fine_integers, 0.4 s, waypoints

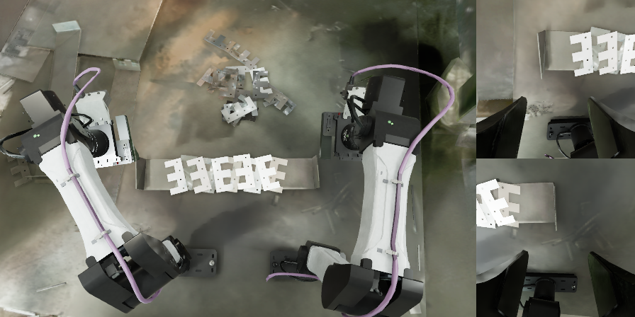R 252 -214 195, 34 3 -94, -2 -100 -3, 70. L 231 295 192, 40 -11 -91, 10 -98 17, 71. Camera 3 21 890, 31 0 -95, 2 -100 1
25157,-21421,19521,-30646,329,-5348,7003,23133,29525,19185,29312,2056,6059,7070

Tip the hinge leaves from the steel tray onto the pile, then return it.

24592,-20381,10735,-30314,-360,-4818,5510,22223,32555,10329,27657,2359,6437,5456
